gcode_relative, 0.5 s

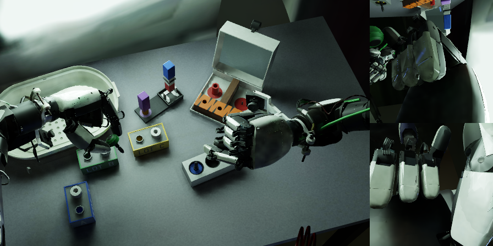R 338 -28 213, 3 71 -70, 31 -68 -67, 22, tips 42 97 67, 45 49 72, 24 75 5, 38 73 -10, 51 70 -25. L 456 154 151, -71 -61 -35, 67 -74 -6, 28, tips 35 -95 74, 37 -42 77, 22 -73 12, 37 -72 -1, 51 -71 -14. Camera -18 164 1008, 46 -17 -87, -35 -94 0

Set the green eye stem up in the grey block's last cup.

T1 G91 G1 X8.3 Y15.1 Z-0.6 A1.5 B-2.2 C1.8 S29.3
T1 M100 (thumb) -0.1 1.0 0.3
T1 M100 (index) 0.0 -0.9 0.3
T2 G91 G1 X-22.0 Y-34.8 Z15.9 A-11.1 B16.8 C1.4 S9.1
